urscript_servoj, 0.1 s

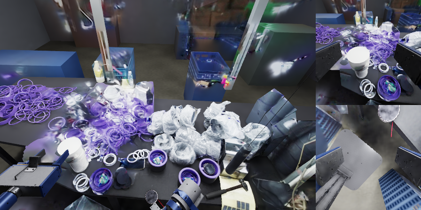R joints -93 99 42 -99 -10 94 6, 279 -29 131, 13 11 -99, 63 -77 0, 86. L joints -44 -88 109 -145 32 34 -21, 449 391 349, 93 -2 -36, -2 -100 0, 86. Torso joints 692. Base. Head 0 41. Camera 115 -3 896, 76 -2 -64, 0 -100 3
servoj([-1.6239, 1.7363, 0.7366, -1.7224, -0.1724, 1.6346, 0.1110]) # right
rq_move(0) # right
servoj([-0.7733, -1.5357, 1.9014, -2.5394, 0.5565, 0.5854, -0.3613]) # left
rq_move(0) # left
set_torso([0.692])
set_base([0.000, 0.000, 0.0000])
set_head([-0.0002, 0.7168])

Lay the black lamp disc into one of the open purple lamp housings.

set_base([0.010, 0.001, -0.0008])
